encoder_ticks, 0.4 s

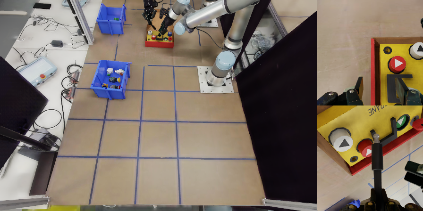R joints 89 -75 109 -115 -43 114, 512 -55 166, -10 74 -66, -84 29 46, 10. L joints -122 -99 -125 -19 105 -26, 434 21 137, 50 -1 -87, -4 -100 -1, 51. Camera 465 1133 1020, -3 -46 -89, -100 -1 3
3059,1198,3291,745,1558,3346,10,657,924,624,1831,3240,1750,51

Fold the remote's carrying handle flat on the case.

3097,1211,3259,829,1334,3720,0,657,924,624,1831,3240,1750,51
